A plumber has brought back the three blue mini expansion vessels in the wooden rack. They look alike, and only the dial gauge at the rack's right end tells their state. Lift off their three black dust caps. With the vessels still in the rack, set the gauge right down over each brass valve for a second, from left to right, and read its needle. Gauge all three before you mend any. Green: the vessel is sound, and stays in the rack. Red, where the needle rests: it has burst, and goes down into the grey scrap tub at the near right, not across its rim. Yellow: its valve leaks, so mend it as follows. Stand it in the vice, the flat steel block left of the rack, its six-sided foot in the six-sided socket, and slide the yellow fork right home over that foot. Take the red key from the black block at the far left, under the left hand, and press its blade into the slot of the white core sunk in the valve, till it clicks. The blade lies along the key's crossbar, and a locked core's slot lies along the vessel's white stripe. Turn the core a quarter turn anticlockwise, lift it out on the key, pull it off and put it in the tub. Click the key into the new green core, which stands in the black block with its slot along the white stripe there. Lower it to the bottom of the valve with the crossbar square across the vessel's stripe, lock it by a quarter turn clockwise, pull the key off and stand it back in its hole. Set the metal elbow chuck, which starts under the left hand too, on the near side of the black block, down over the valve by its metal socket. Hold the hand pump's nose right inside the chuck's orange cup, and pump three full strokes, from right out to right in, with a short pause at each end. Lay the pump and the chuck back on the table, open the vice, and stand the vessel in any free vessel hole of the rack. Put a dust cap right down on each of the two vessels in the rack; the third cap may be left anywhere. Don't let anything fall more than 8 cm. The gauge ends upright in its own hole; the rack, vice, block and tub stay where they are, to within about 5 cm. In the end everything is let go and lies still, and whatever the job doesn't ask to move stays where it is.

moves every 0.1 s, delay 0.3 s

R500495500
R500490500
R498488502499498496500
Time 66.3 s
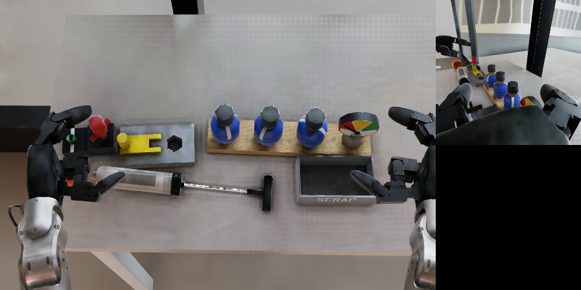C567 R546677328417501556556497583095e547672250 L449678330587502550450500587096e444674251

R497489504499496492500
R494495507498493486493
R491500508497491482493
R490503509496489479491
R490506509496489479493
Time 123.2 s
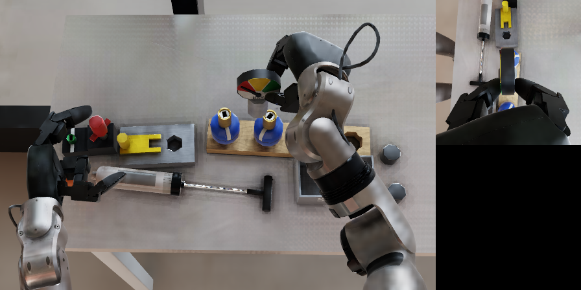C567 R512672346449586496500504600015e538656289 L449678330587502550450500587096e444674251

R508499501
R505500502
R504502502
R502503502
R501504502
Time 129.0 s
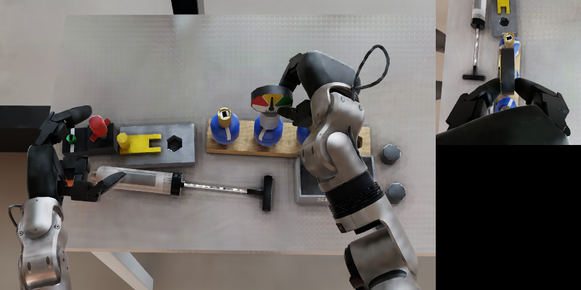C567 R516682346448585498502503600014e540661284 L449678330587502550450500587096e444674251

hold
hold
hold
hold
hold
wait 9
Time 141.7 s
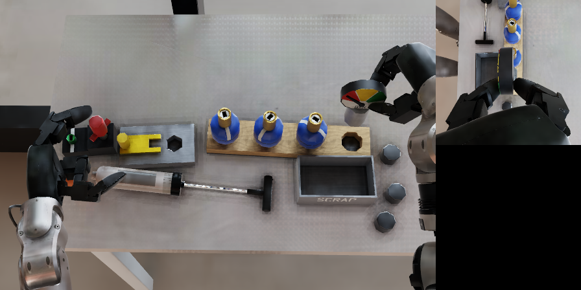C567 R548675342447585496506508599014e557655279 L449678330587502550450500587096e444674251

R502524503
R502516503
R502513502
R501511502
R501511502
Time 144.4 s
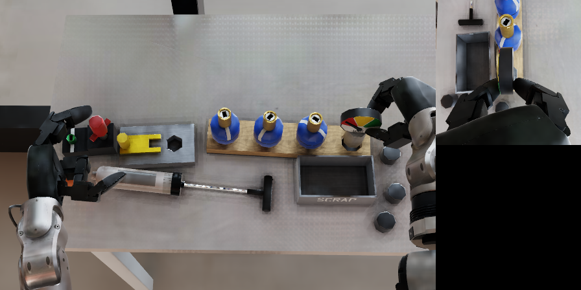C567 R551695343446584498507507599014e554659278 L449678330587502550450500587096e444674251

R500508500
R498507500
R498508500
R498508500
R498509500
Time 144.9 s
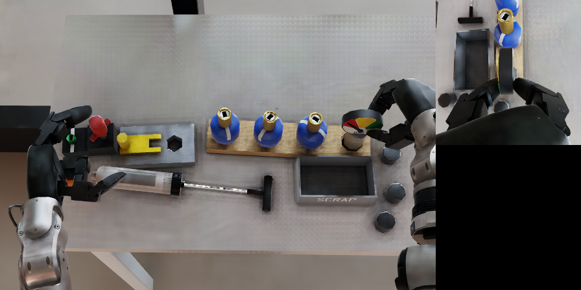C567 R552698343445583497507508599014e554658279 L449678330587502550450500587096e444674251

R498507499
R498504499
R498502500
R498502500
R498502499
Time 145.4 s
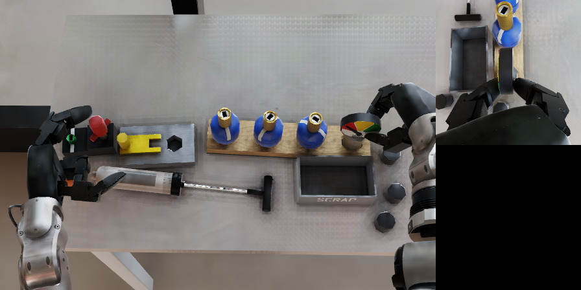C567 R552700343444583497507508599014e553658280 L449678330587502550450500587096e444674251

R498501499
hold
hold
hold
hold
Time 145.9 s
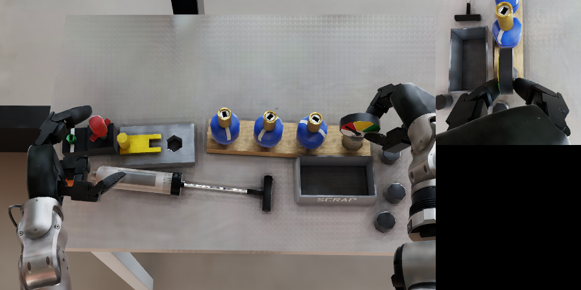C567 R551700343444583497507508599014e553658280 L449678330587502550450500587096e444674251

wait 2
R499500500499500500530
R500500500499500500530
R500500500500500500524
R500500500500500500515
R500500500500500500510
R500500500500500500508
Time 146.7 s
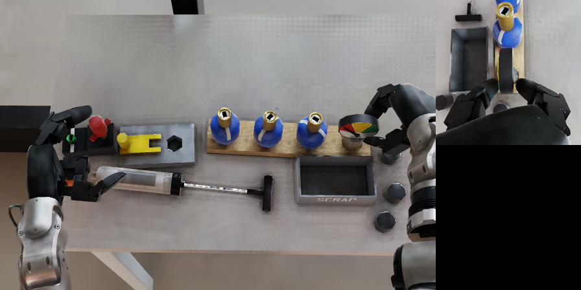C567 R551700343444583497506508599026e553658280 L449678330587502550450500587096e444674251

R500500500500500500507
R500500500500500500506
R500500500500500500505
R500500500500500500505
R500492500500500500505
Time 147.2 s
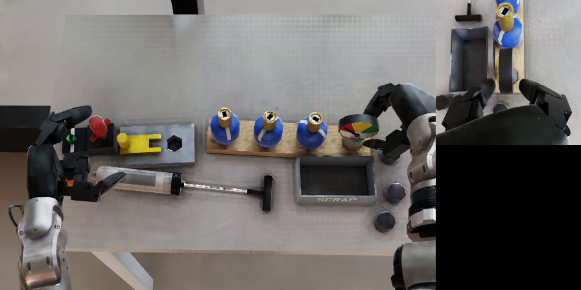C567 R551700343444583497506508599034e553658280 L449678330587502550450500587096e444674251

R501484500500500500505
R501465501500501500505
R502452501
R489447501501498499505
R475450501502495500500
R464468501502492499505
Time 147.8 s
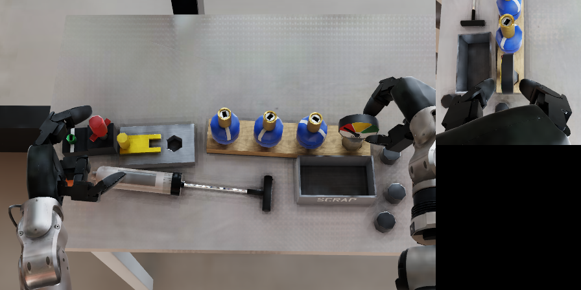C567 R551693343445583496506509599035e554658279 L449678330587502550450500587096e444674251

R462483502502491499500
R460495501501491499500
R460498501502491499505
R460498502502490498505
R461499502502490498500
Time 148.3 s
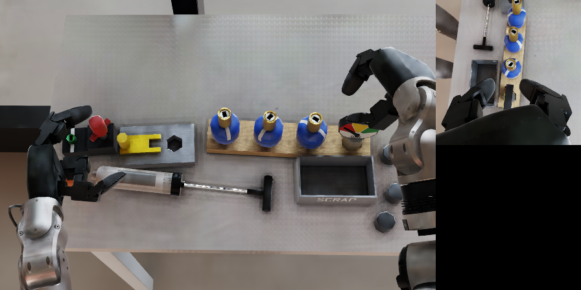C567 R538679344445583492496507600035e553657281 L449678330587502550450500587096e444674251

R461499503502491498505
R461501503502491499505
R461501503502491499500
R461501503502491498505
R460501502502491498505
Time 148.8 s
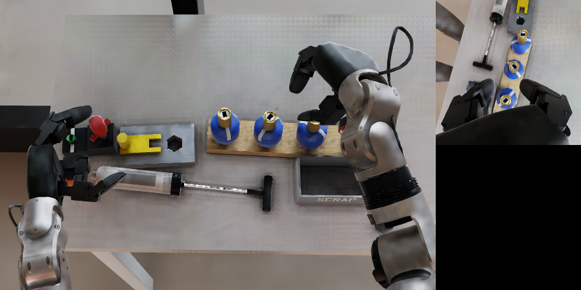C567 R519678345448584486480504598036e546657285 L449678330587502550450500587096e444674251

R463501502502491498500
R466503502501492498500
R470504502501493498500
R479504502501495499500
R487509501501497499500
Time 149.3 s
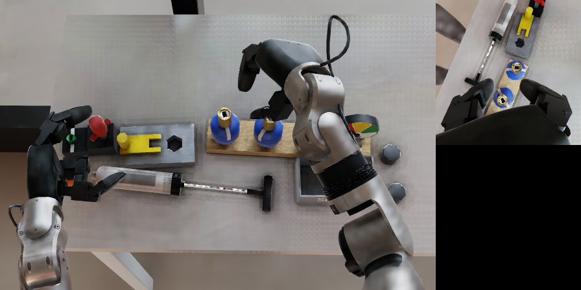C567 R502678346452586481466502594036e537656289 L449678330587502550450500587096e444674251

R492511502
R492512501501498500500
R493510501
R494508501
R496508500
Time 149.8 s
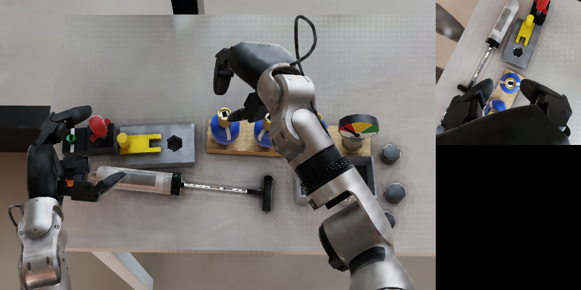C567 R495681346454586479461502592036e532655290 L449678330587502550450500587096e444674251

R497507500
R497507500
R498509499
R498507499
R498503499
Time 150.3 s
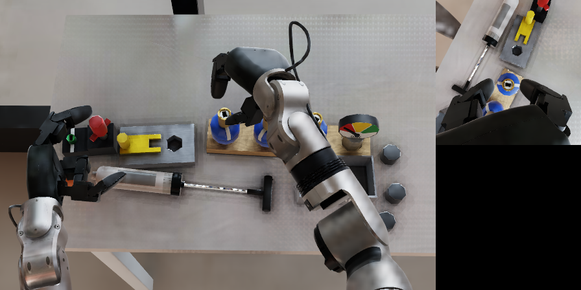C567 R494685347455587479460501592036e531655290 L449678330587502550450500587096e444674251

R498501499
R498500499
R498500499
R498500499
R498500500
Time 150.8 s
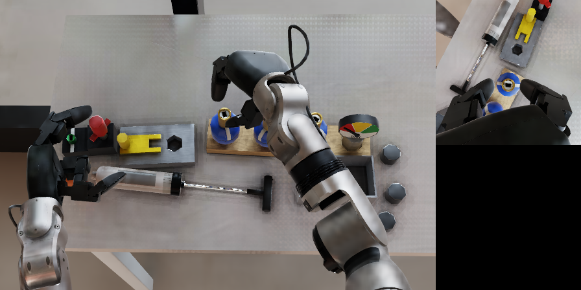C567 R494687347455587479460501592037e530655290 L449678330587502550450500587096e444674251

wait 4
R499505500
R499510500
R499512500
R500509500
R500507500
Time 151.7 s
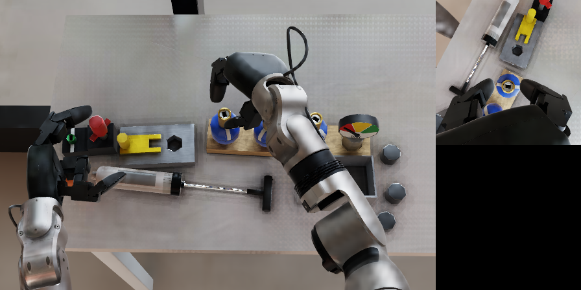C567 R493688347455587479460501592037e530655290 L449678330587502550450500587096e444674251

R500506501
R500508500
R500508500
R500508500
R500506500
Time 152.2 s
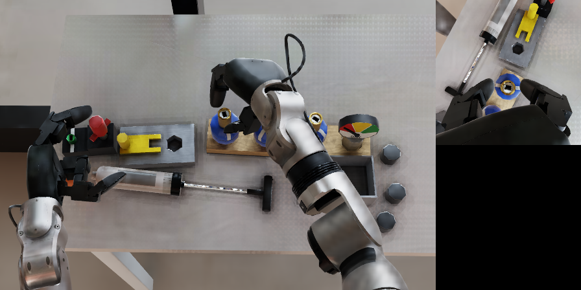C567 R493692347455587479460501591037e529655290 L449678330587502550450500587096e444674251

R500503500
R500500500500500500470
R500499500500500500470
R500499501500500500478
R500499501500500500492
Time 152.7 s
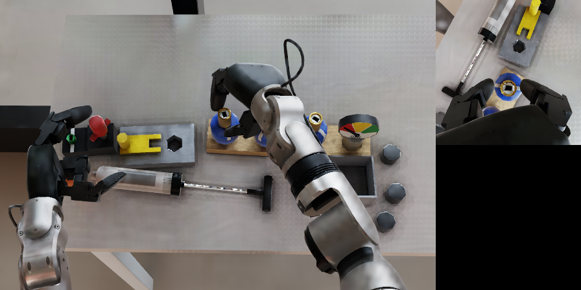C567 R493695346455587479460501591034e528655290 L449678330587502550450500587096e444674251

R500499500500500500491
R499499500500499500491
hold
hold
hold
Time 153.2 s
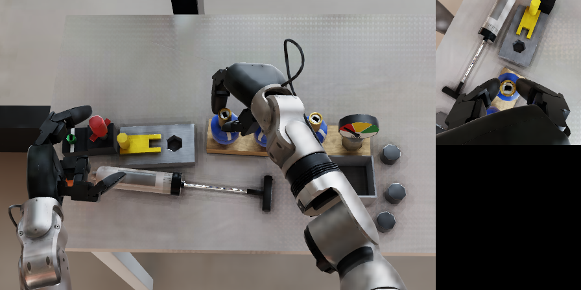C567 R493695346455587479460502592020e528655290 L449678330587502550450500587096e444674251

hold
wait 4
R500494500
R500488500
R500482501
R501482500
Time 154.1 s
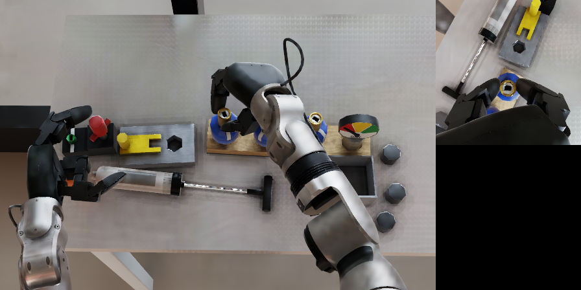C567 R493694346455587478459502591020e528655290 L449678330587502550450500587096e444674251

R501482500
R502483500
R503474501
R503464501
R503452502
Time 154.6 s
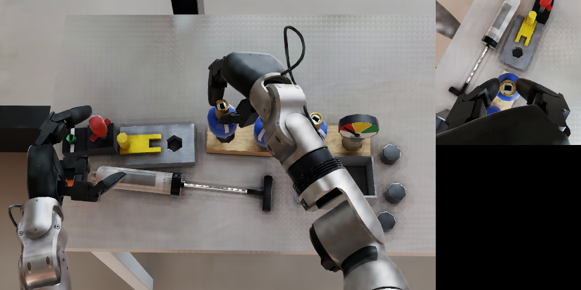C567 R492687346455586478458502591020e529654291 L449678330587502550450500587096e444674251

R502447501
R509447497
R517450494501503500490
R528470489501504500490
R534489485501504501490
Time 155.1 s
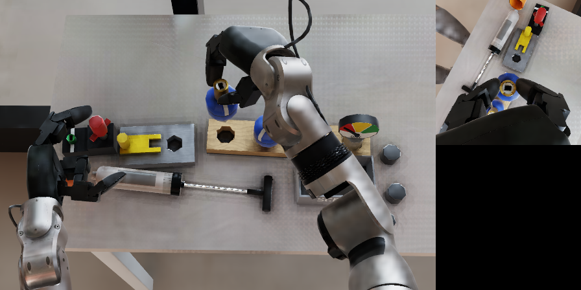C567 R492670346455587477458502590020e532651293 L449678330587502550450500587096e444674251

R536501483501504501490
R535504483501504501490
R535506484502504501490
R537509484502504501490
R525504490502503502490
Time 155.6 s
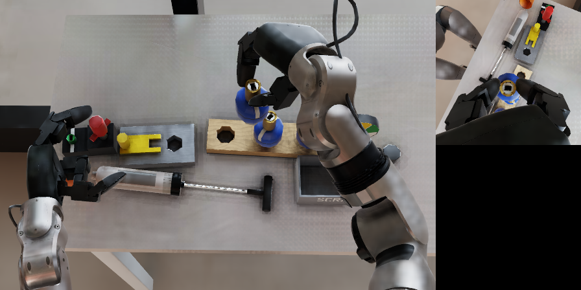C567 R504662340455587478460503592020e542652290 L449678330587502550450500587096e444674251

R525503490502502502490
R529506487502503501490
R538510485502504500490
R534514486502504501490
R531519488503503501490
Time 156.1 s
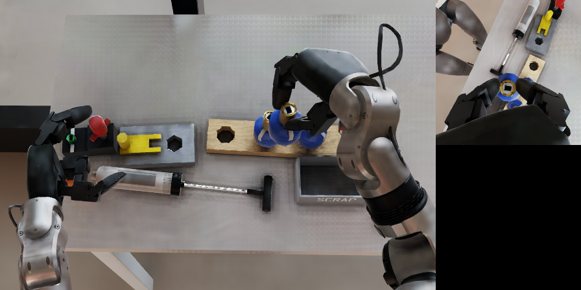C567 R516667333454586479463503593020e551657282 L449678330587502550450500587096e444674251

R526518491502503501490
R519522496503503500490
R512525500502503500490
R509529500
R507521501
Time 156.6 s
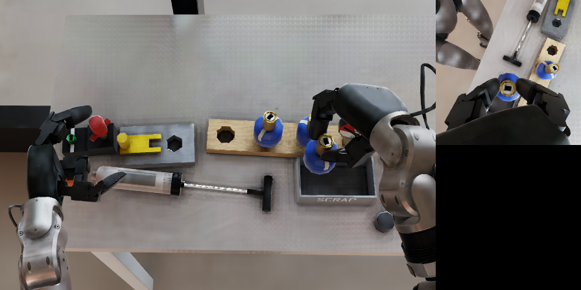C567 R528676326454586480465503594020e557662270 L449678330587502550450500587096e444674251

R506519500
R506517500
R505517499
R505513499
R505512499
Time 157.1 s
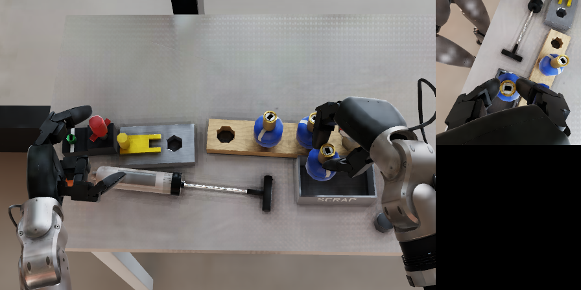C567 R530684326453586482466501594020e557664267 L449678330587502550450500587096e444674251

R506511499
R506512499
R506512499
R505511499
R505507499
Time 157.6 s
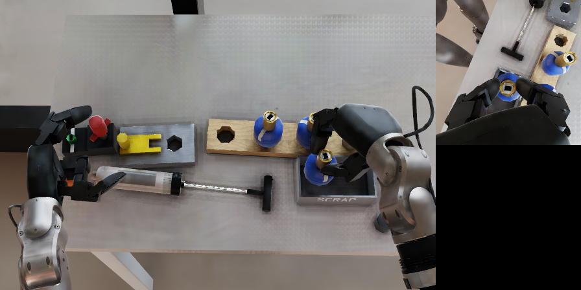C567 R530689326453586481466501594020e556664266 L449678330587502550450500587096e444674251

R505504498
R505503498
R505503499
R505502499
R504501500
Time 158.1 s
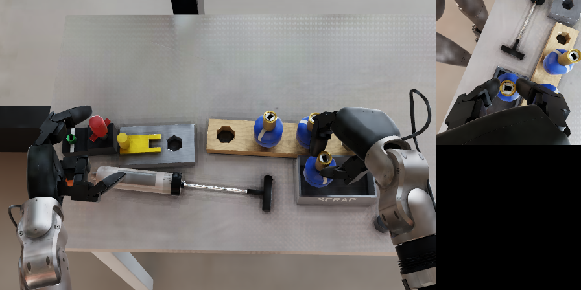C567 R530691326453586481466502594020e556665266 L449678330587502550450500587096e444674251

R504501500
R502500500
hold
hold
hold
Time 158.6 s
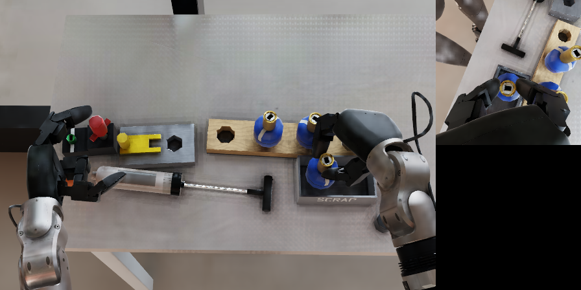C567 R530692326453586482467502594020e556665265 L449678330587502550450500587096e444674251

hold
R501501501
R501504501500500501490
R501505501
R501506500
R499506500
R499506499
R498505499
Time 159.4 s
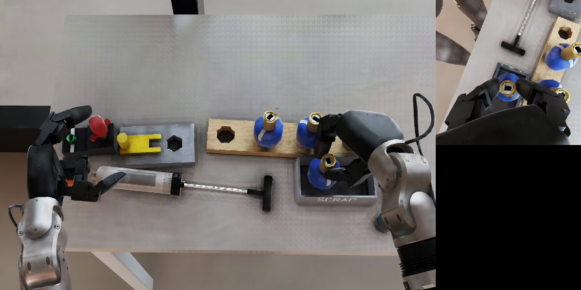C567 R531693326453587482467502595020e556665265 L449678330587502550450500587096e444674251

R498503499
R497502499
R497502499
R497502499
R498501499
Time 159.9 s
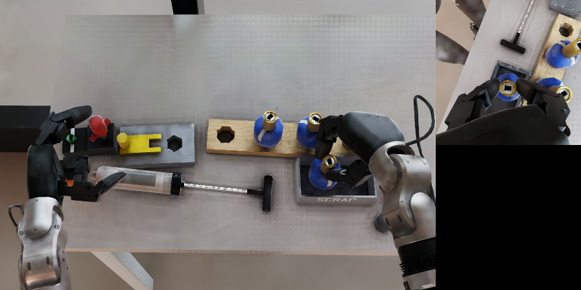C567 R532694326453587483468501595020e556665265 L449678330587502550450500587096e444674251

hold
hold
hold
hold
R500500500500500500526
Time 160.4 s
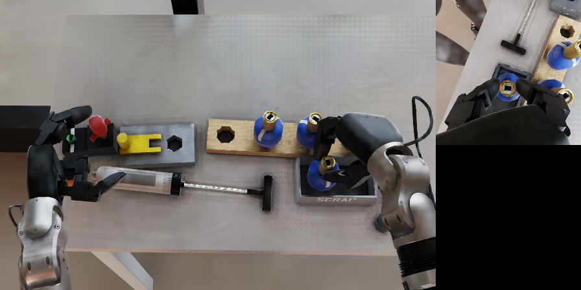C567 R531695326453586482467502595020e556665265 L449678330587502550450500587096e444674251

R500500500500500500526
R500500500500500500520
R500500500499500500513
R500500500499500500509
R500501500499500500507
R501502499499501500506
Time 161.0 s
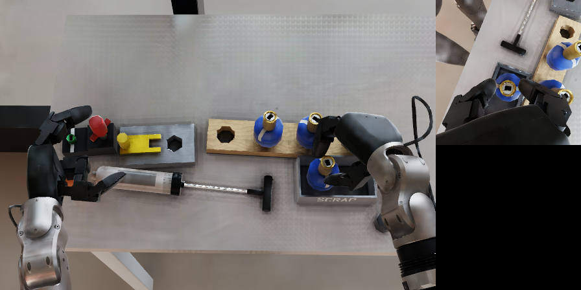C567 R531695326453586482467502594033e556665265 L449678330587502550450500587096e444674251

R501502499499501500506
R500501499500500500505
R500493499500500500505
R500485499500500500505
R498470502500500500505
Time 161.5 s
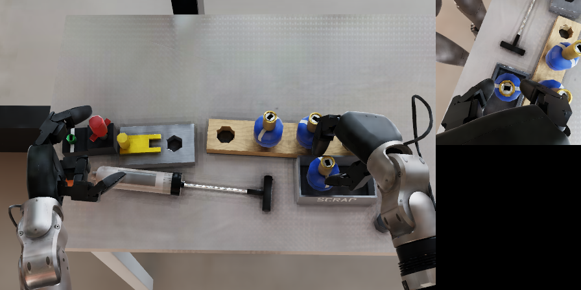C567 R531695326452586482468502595036e556665265 L449678330587502550450500587096e444674251

R497460506
R487466515501499499500
R478477522501498499500
R480491518
R480501518499498499500
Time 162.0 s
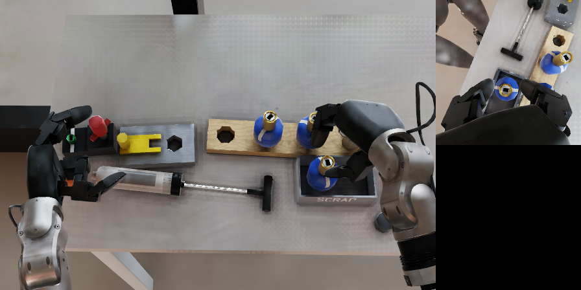C567 R529685328452586481467502594037e556664268 L449678330587502550450500587096e444674251

R478503522500497499500
R474502526501497499500
R485503516
R488503514500499498500
R488501514500498499500
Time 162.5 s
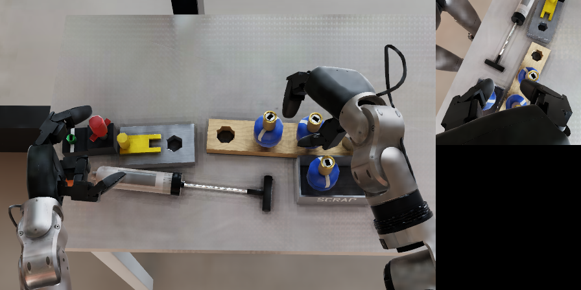C567 R518680337452586480462500593037e550661279 L449678330587502550450500587096e444674251

R486500514
R491506510
R493508508
R494508507502499499500
R495503505
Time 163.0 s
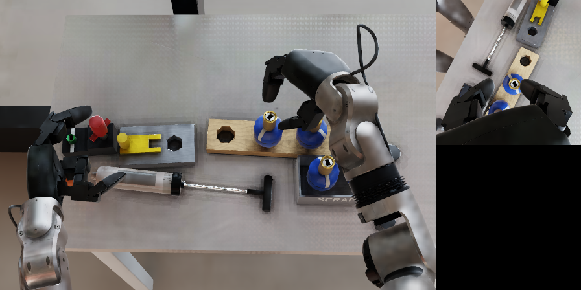C567 R512681343453586478460502592037e544658285 L449678330587502550450500587096e444674251

R497503503
R498503503
R498505503
R498506502
R498505502
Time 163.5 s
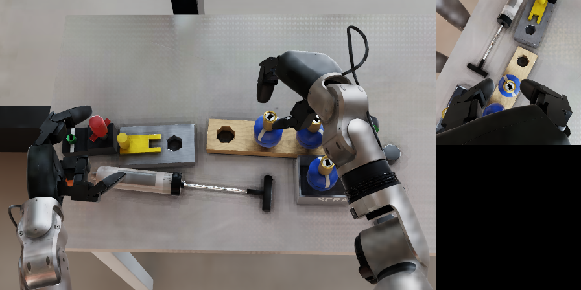C567 R511685345454586478460502592037e542657286 L449678330587502550450500587096e444674251

R499502502
hold
R499499501
R499498501
R499498501
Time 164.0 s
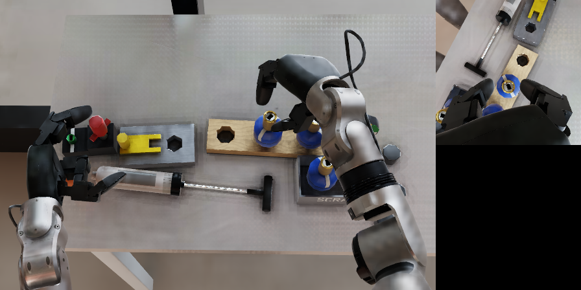C567 R511687345454586478460502592037e542658286 L449678330587502550450500587096e444674251

R499498501
R499498501
R499498501
hold
hold
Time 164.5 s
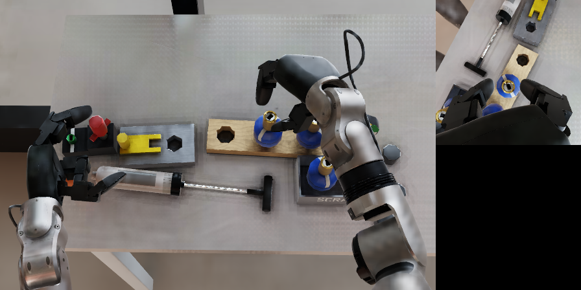C567 R511687345454586479460501591037e542658286 L449678330587502550450500587096e444674251

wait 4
R500506500
R500511500
R500514499
R501511499
R501510498
R501511498
R501511498
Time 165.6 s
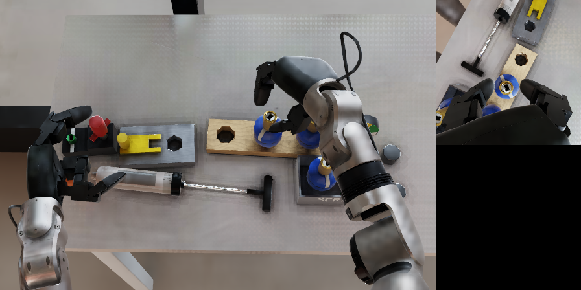C567 R510689346454587480459500591037e541658286 L449678330587502550450500587096e444674251

R502513498
R502512498
R501509498
R501505499
R501504499499500500469
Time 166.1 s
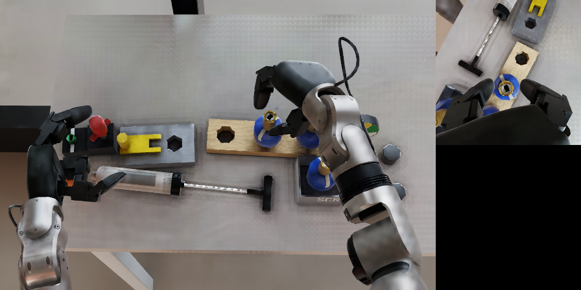C567 R510692346454587480459500591037e540658286 L449678330587502550450500587096e444674251

R501503499499500500469
R500502499499500500478
R500501499499500500492
R500501499499500500492
R500501499499500500491
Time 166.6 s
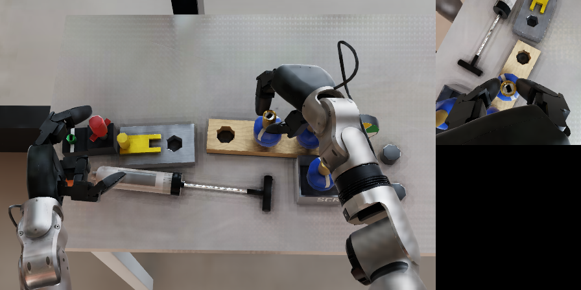C567 R510694345454587479459500591020e540658286 L449678330587502550450500587096e444674251

hold
hold
hold
hold
R501501500499508500490
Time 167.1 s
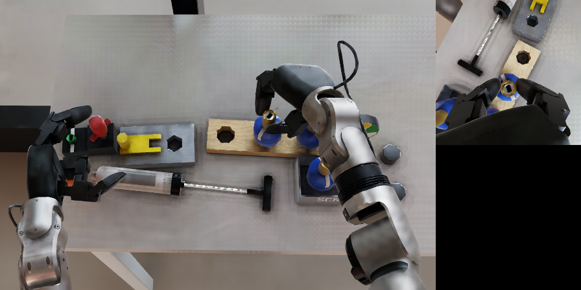C567 R510694345454587479459500591020e540658286 L449678330587502550450500587096e444674251

R501501500499516500490
R501501500500522500490
R501501500500525500490
R503502500500526500490
R503503499499526500490
R504503498499526500490
R504503498499525500490
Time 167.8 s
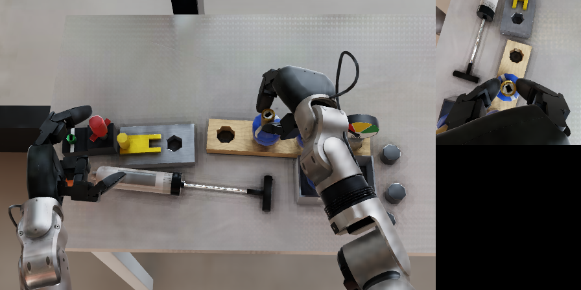C567 R510694346451587491483500599020e537662284 L449678330587502550450500587096e444674251

R504501499500525499490
R504502499500525499490
R504502499500525499490
R505501499500525498490
R504501499500516498490
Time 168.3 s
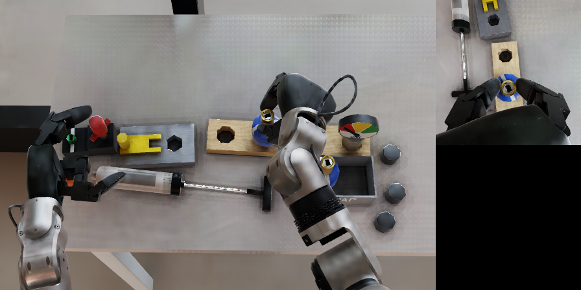C567 R510694345450586509520501598020e530664281 L449678330587502550450500587096e444674251

R503501499500508498490
R502501500
R503501500
R502501500
R502501499
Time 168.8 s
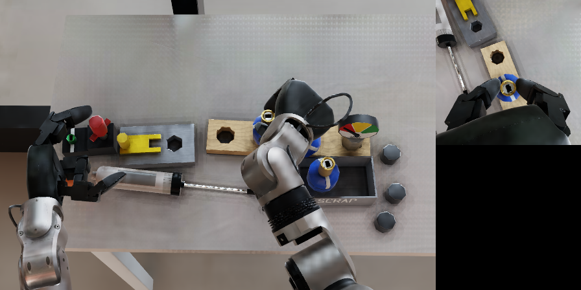C567 R510694345453586521543501590020e523664281 L449678330587502550450500587096e444674251

R502501499
R502501500
R502501500
R502501500
hold
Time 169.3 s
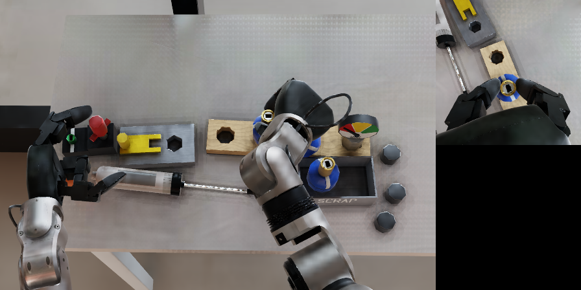C567 R510694345454586521544501590020e522664281 L449678330587502550450500587096e444674251

hold
hold
R501501499499500500526
R501501499499500500526
R500500500500500500520
R497497501501498501513
